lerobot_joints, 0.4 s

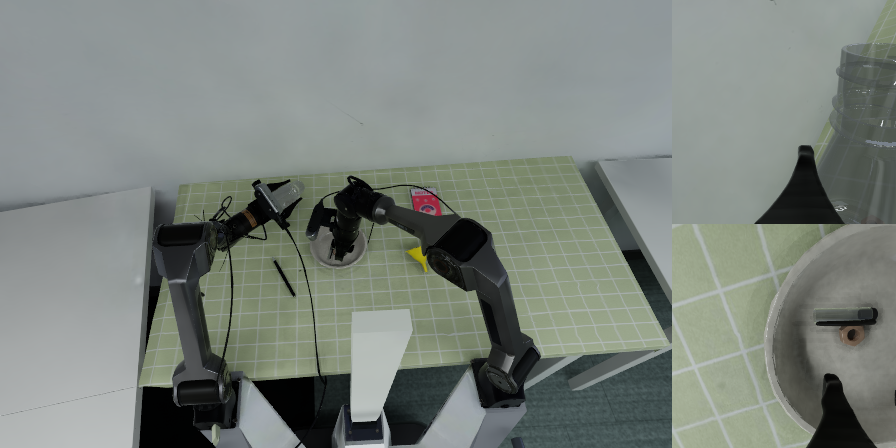R joints 43 123 -96 0 60 -31, 342 6 60, 10 9 -99, 95 -32 6, 33. L joints 0 127 -63 55 -67 11, 492 133 105, 66 -75 -11, -65 -49 -58, 49. Camera -187 35 930, 57 -1 -82, -6 -100 -3
{"right_j1.pos": 42.7, "right_j2.pos": 122.5, "right_j3.pos": -95.7, "right_j4.pos": 0.3, "right_j5.pos": 59.7, "right_j6.pos": -30.7, "right_grip.pos": 33, "left_j1.pos": 0.3, "left_j2.pos": 127.2, "left_j3.pos": -63.2, "left_j4.pos": 55.3, "left_j5.pos": -66.5, "left_j6.pos": 10.7, "left_grip.pos": 49}

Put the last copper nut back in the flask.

{"right_j1.pos": 42.9, "right_j2.pos": 127.6, "right_j3.pos": -94.8, "right_j4.pos": 0.2, "right_j5.pos": 52.6, "right_j6.pos": -30.4, "right_grip.pos": 34, "left_j1.pos": 0.3, "left_j2.pos": 127.2, "left_j3.pos": -63.2, "left_j4.pos": 55.3, "left_j5.pos": -66.5, "left_j6.pos": 10.7, "left_grip.pos": 44}
